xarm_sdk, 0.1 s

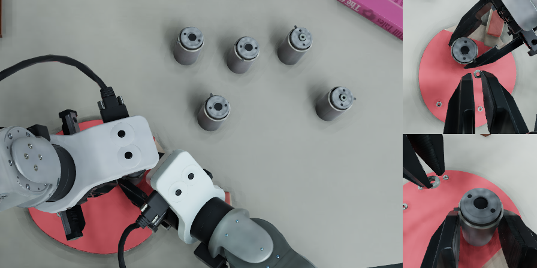R 283 -46 41, 61 68 -41, 75 -67 0, 31. L 263 -22 92, 11 -48 -87, -97 -25 1, 7. Camera 147 -3 733, 24 -17 -96, -6 -98 16
right.set_servo_cartesian([283.5, -45.6, 40.6, 179.4, -66.0, 48.8])
right.set_gripper_position(331)
left.set_servo_cartesian([263.3, -22.2, 91.9, 179.4, -29.3, -75.3])
left.set_gripper_position(73)

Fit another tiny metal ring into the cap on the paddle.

right.set_servo_cartesian([281.5, -42.7, 40.3, 181.0, -66.1, 47.9])
right.set_gripper_position(477)
left.set_servo_cartesian([264.5, -23.4, 94.1, 180.1, -29.7, -75.6])
left.set_gripper_position(28)
